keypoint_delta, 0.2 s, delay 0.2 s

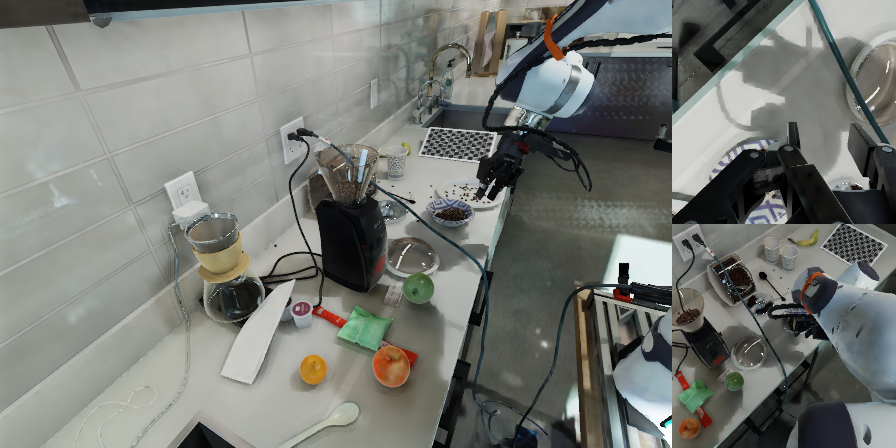R 365 446 779, -37 92 -11, -86 -38 -33, 41. Camera 609, -4 55 83, 100 6 0

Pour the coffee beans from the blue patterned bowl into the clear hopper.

R565569561449487516448457552
